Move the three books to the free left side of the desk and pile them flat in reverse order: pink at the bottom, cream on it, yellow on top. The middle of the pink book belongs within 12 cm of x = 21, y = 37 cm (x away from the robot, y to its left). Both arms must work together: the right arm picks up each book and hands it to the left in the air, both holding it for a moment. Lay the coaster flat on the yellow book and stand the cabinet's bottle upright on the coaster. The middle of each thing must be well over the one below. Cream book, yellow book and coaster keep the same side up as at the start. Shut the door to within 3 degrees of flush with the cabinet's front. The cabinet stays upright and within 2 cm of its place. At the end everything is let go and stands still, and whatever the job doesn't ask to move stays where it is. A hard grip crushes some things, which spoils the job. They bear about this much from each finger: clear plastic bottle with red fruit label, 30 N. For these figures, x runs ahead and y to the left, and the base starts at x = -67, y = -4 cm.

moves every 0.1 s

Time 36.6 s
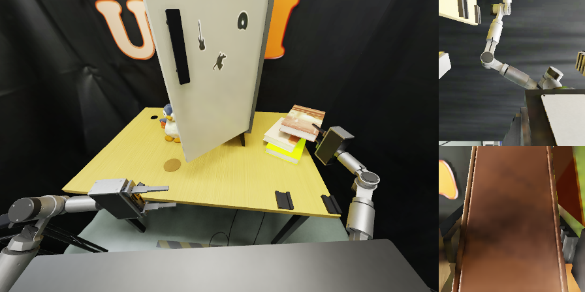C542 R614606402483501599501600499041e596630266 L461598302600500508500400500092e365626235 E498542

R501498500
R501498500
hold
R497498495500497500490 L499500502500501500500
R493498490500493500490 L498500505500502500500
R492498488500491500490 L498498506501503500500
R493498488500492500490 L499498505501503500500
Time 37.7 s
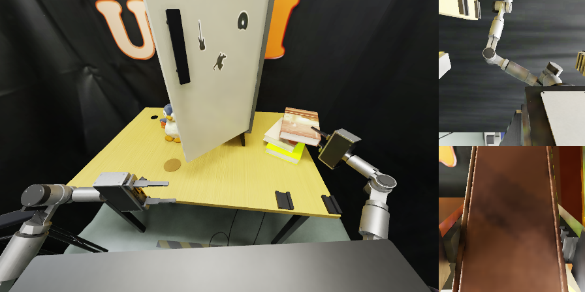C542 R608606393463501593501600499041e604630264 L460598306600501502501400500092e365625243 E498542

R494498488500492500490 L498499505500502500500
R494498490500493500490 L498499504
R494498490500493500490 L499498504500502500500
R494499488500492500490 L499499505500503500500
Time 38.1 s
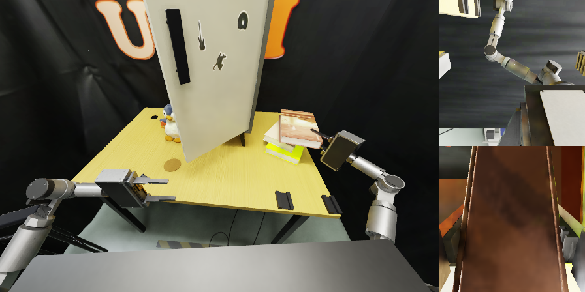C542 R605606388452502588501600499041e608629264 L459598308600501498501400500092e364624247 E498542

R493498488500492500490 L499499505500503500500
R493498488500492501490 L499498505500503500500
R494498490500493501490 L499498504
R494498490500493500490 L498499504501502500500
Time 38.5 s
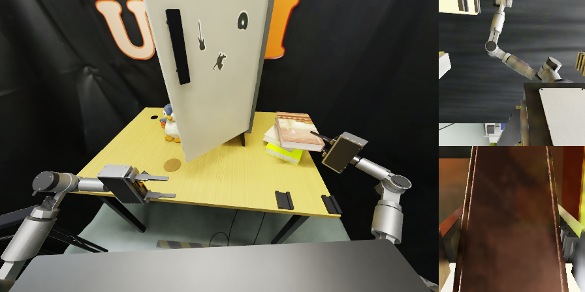C542 R602605383443502582501600498041e611628264 L458598310600501495501400500092e364622251 E498542

R494497488501492500490 L498499505501503500500
R493498487500492500490 L499499506
R493498488500492500490 L499499505500502500500
R494498490500493500490 L499499504500503500500
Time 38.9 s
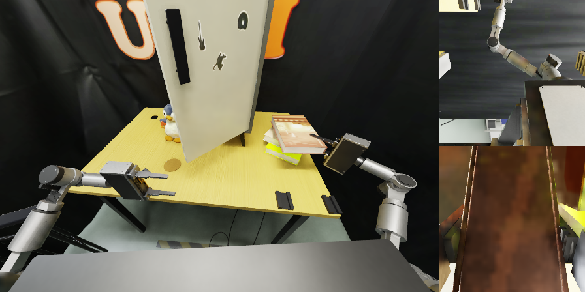C542 R599605378434502575501600499041e615626265 L458598312600501491501400499092e365621256 E498542

R494498490500493500490 L499498504
R493498488500492500490 L499498505500502500500
R492498487500492500490 L499499505500503500500
R493498488500492500490 L499499505
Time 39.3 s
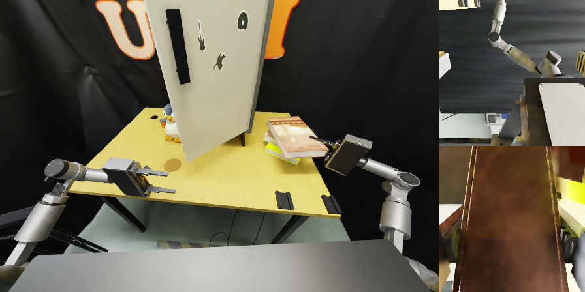C542 R596604373425502566501600498041e618625266 L457598314599501488501400499092e365620260 E498542

R495498490500493500490 L499499504500502500500
R494498490500493501490 L499499503
R493497489500493501490 L500499504500502500500
R492497488501492500490 L500499504
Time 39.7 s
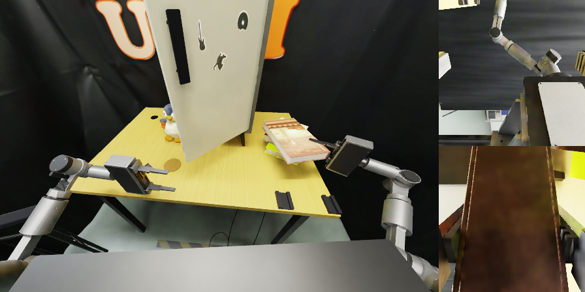C542 R593604368418502558501600498041e620623268 L457598316599501485501400500092e366619263 E498542

R492498489501492500490 L500498503500502500500
R492498489500493500490 L500499503
R491497489500494500490 L501499503501502500500
R491498489500494501490 L502499502
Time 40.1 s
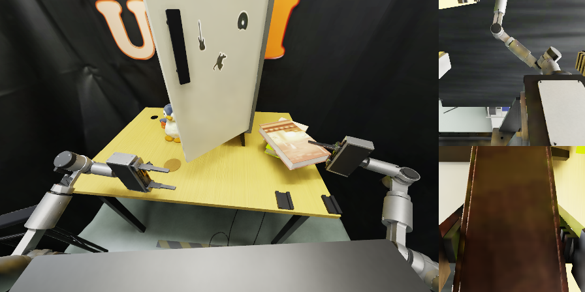C542 R589603364413502549502600499041e621622270 L457598317598501482501400499092e366618266 E498542

R491498489500493501490 L502499502
R490498490500493500490 L501499502500501500500
R490497490500493500490 L501499502500502500500
R492498491500495500490 L502499502
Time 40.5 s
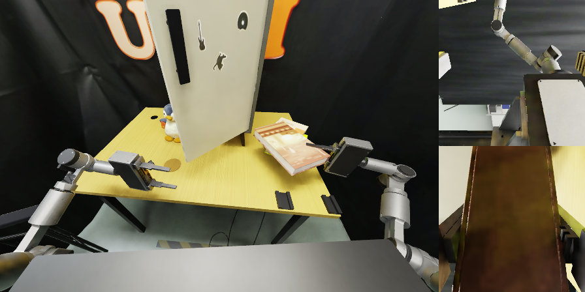C542 R585603359409502540502600499041e621621272 L458598318598501481501400499092e367617268 E498542

R492498491500495500490 L502499501
R491498491500495500490 L502499501500501500500
R490498490500495500490 L502499501
R489497490500494501490 L503499501
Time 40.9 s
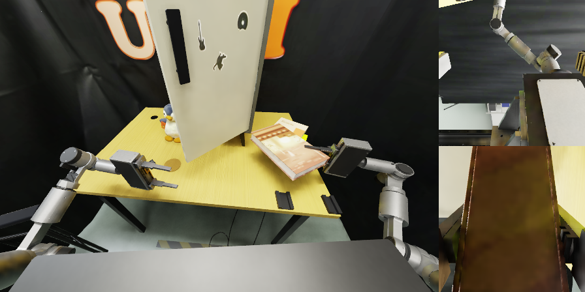C542 R582602355406502533502600499041e621621273 L458597318598501479501400499092e368617270 E498542

R489497490500494501490 L503499501500501500500
R489498491500494500490 L502499501
R493499493500496500490 L502499501
R493498493500497500490 L502500500
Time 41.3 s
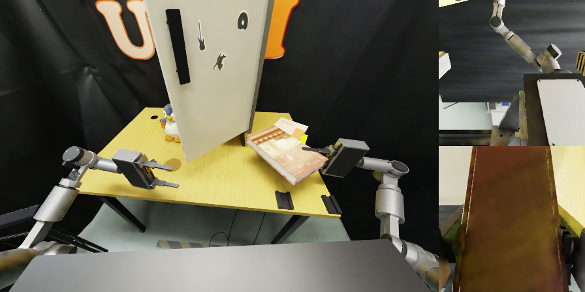C542 R578602352404502527502600499041e620620274 L459597318598501479501400499092e369616271 E498542

R490498492500496500490 L503500500
R488498491500495501490 L503499500500501500500
R489498492500495501490 L503499500
R489497491500495500490 L503499500
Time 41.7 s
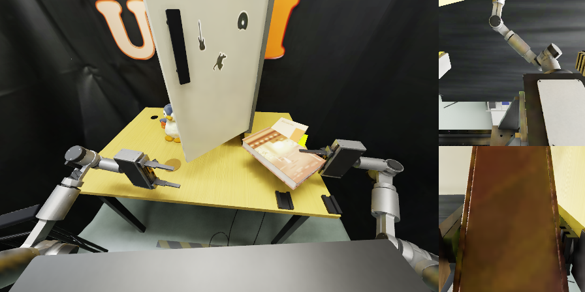C542 R573601348402502520502600499041e618621275 L461597318597501478501400499092e370616271 E498542

R489497491500495500490 L503500500
R488498491500495500490 L504500500
R493499495500497500490 L503499500
R493498495500497501490 L502499500
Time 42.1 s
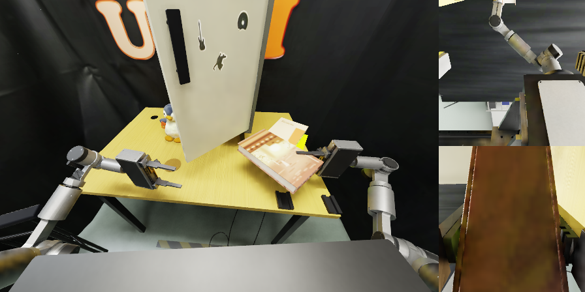C542 R569601345401502514502600499041e616621276 L462597319597501478500400499092e370617272 E498542

R490498493500496501490 L503500499
R488498491500495500490 L504500499500501500500
R489498492500496500490 L504499499
R488498492500496500490 L504499500
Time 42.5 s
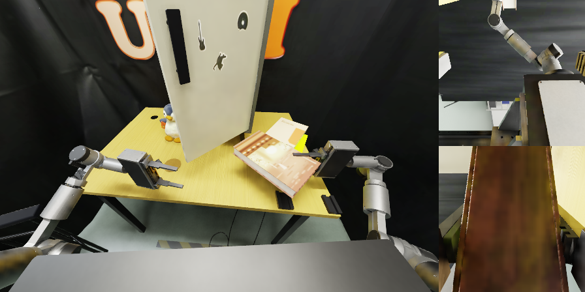C542 R564600342400502508502600499041e614621277 L463597318597501477500400499092e371617272 E498542

R488498492500496500490 L504499500
R488498492500496500490 L504499499
R489498492500496501490 L504500499
R489498492500496501490 L504500499
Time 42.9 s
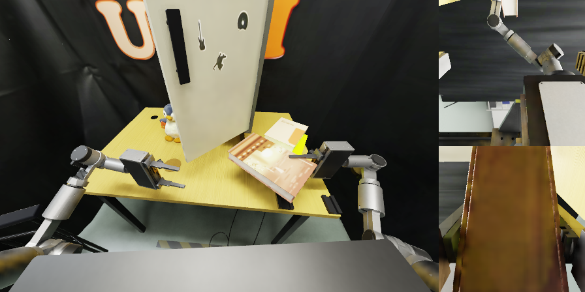C542 R559600339400502502502600500041e611622278 L465597318597501477500400499092e372617272 E498542

R489498492500496500490 L504499499
R489498492499496500490 L504499499
R488498493499496500490 L504500499
R488498493500496500490 L504500499
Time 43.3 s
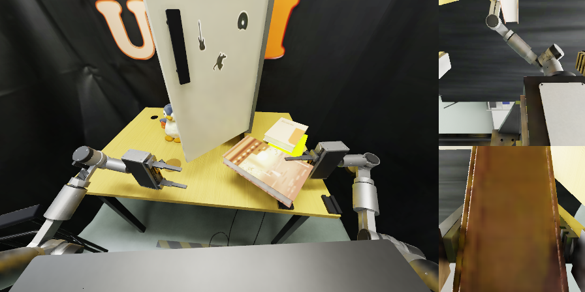C542 R554599335400502496502600499041e609622279 L467597318597501477501400499092e373617272 E498542

R488498492500496500490 L504499499
R489498492500496501490 L504499499
R488498492500495501490 L504500499
R493498495 L502500499
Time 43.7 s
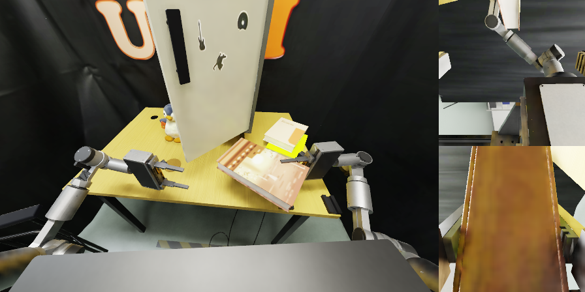C542 R549599332401502490502600499041e606622280 L468597317597501477500400499092e373618272 E498542

R494499495500498500490 L502499499
R490499494500498500490 L504499499
R488498493500497500490 L504500499
R488498492500497500490 L504500499
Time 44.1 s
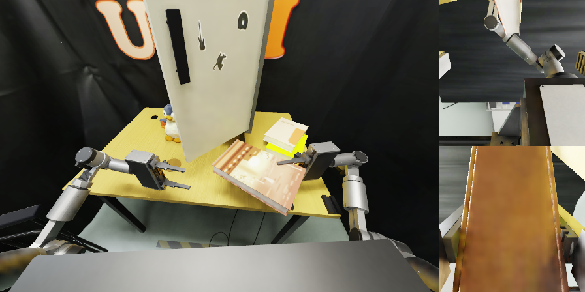C542 R545598329401502486502600500041e603623280 L470597317597501477501400499092e374618272 E498542

R489499492500497500490 L504499499
R488499493500497500490 L505499499
R488498493499497500490 L504500499
R488498492499497501490 L504500499
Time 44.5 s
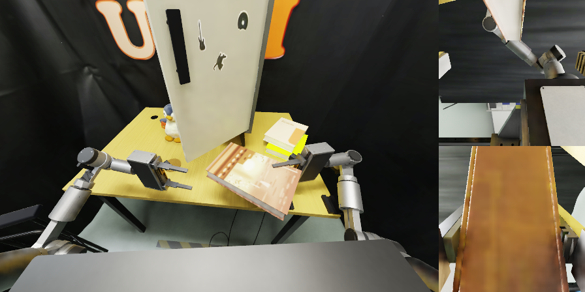C542 R540598326402502482502600499041e600624279 L472597317597501477501400499092e375619272 E498542

R493499496e500501498 L503499499
R493499496e500502497 L503499499
R491499494 L503500499
R488500493500499500490 L504500499
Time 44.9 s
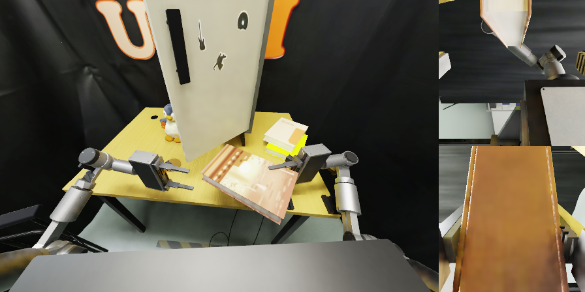C542 R536598324402502481502600500041e599625278 L473597316597501477501400499092e375619272 E498542

R488500493 L504499499
R488499493500499500490 L504499499
R488499493 L504500499
R488499494500499500490 L504500499
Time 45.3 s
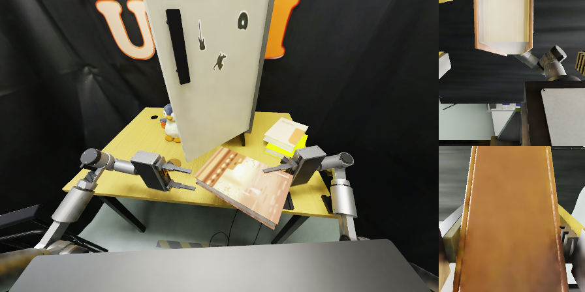C542 R531598321402502479502600500041e596626276 L475597316597501477501400499092e376619272 E498542

R488499493 L504499499
R492499496 L503499499
R493500496 L503499499
R491499495 L503500499
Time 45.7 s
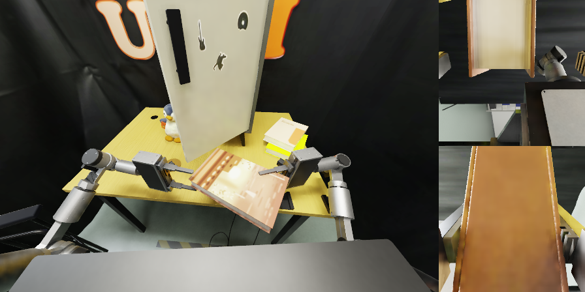C542 R527598318402502479502600500041e593627275 L476597315597501477501400499092e377620272 E498542

R490499495 L503500499
R491499496 L503499499
R493500496 L502499499
R493500496 L502500499
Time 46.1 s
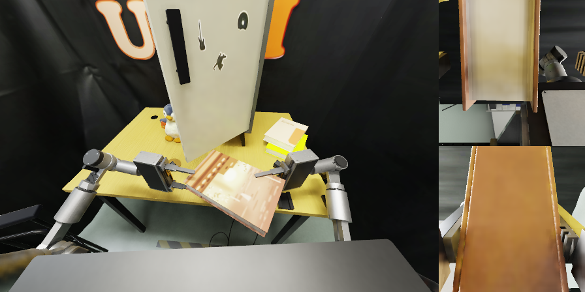C542 R524598317402502479502600500041e591628273 L477597315597501477501400499092e377620272 E498542

R493499497 L502500500
R494499497 L502499500
R495500497 L502499499
R496500498 L502500499
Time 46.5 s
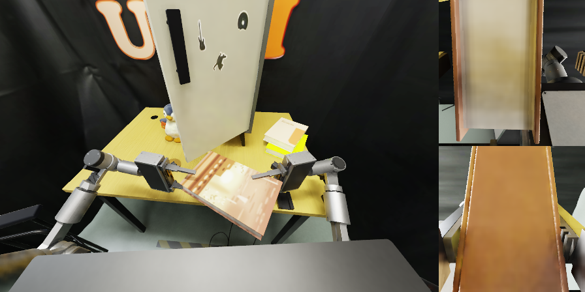C542 R521598315402502479502600500041e590629271 L478597315597501477501400499092e378620272 E498542

R496499498 L502500500
R496499498
R496499498 L501499500
R496499499
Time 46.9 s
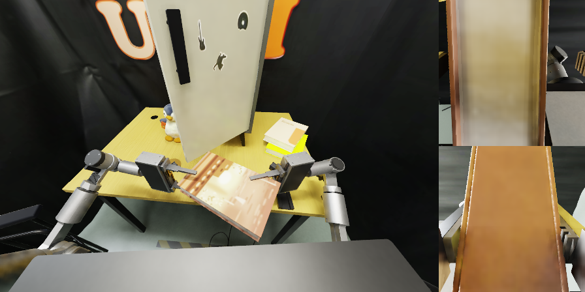C542 R520598314402502479502600500041e589629271 L479597315597501477501400499092e378620272 E498542

R496500499 L501500499
R497500498 L502499499
R497499498 L502499500
R497499499
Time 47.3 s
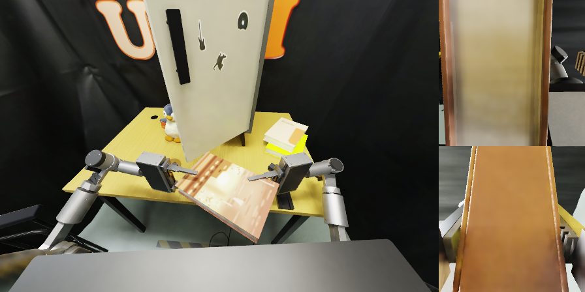C542 R518598313402502479502600500041e588629270 L479597315597501477501400499092e378620272 E498542

L500498500500500500460
L500496500500500500460
L500495500500500500460
L500496500500500500460
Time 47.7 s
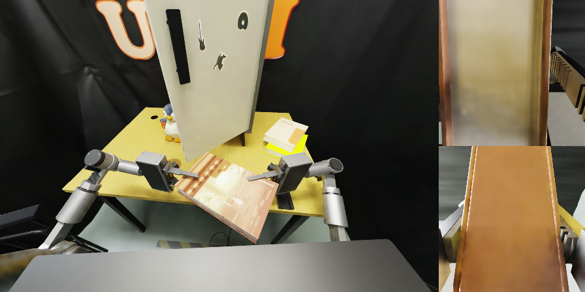C542 R518597313402502479501600501041e588629270 L479597315597501477501400499049e378620273 E498542

L500498500500500500460
L501498500500500500460
L501498500500500500460
L500498500500500500460
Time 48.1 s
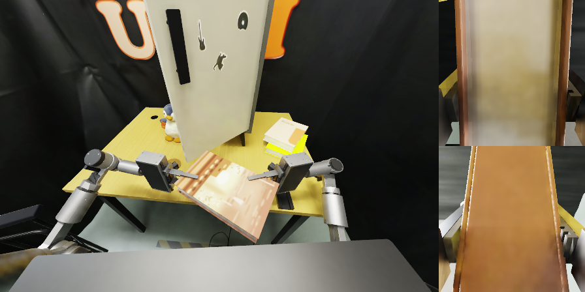C542 R518597313402501479501600502041e587629270 L479597315597501477501400499042e378620273 E498542

L500499500500500500460
hold
R500500500499500500534
R500500500499500500534
R500499500501500500529
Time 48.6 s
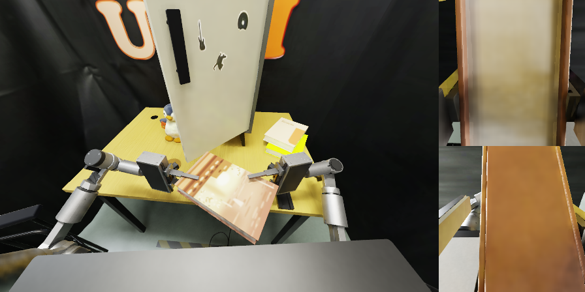C542 R518597313402501479501600499065e587629270 L479598315597503477502400499041e378620273 E498542

R500499500501500500515 L500498500
L500498500
hold
hold
hold
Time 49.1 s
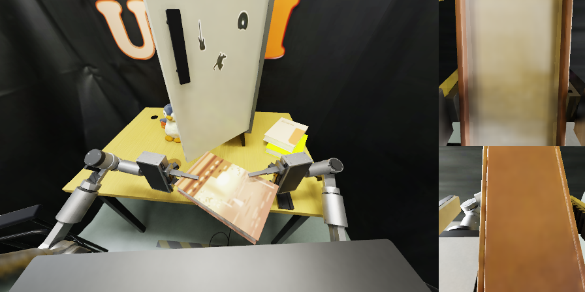C542 R518597313402501479501600500074e588629270 L479597314597502477502400499041e378620272 E498542

R505500501500500500518 L495499497500499500490
R511501503500500500518 L489499494500498500490
R513501504500501500509 L487500494500497500490
R512501503 L488501494499497500490
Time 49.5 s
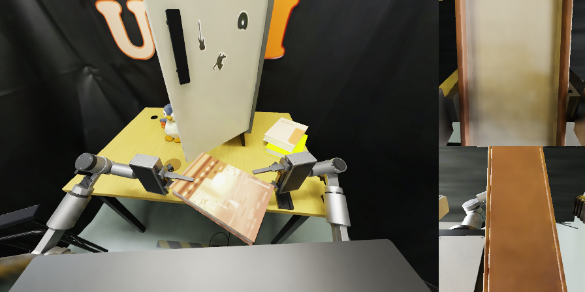C542 R522597315402501480501600500091e590629271 L475597312598502480502400499041e375621268 E498542

R512501503 L488501494499497500490
R512501504 L488501494500497500490
R512501504 L488500494500497500490
R512500503499501500500 L488500494500497500490
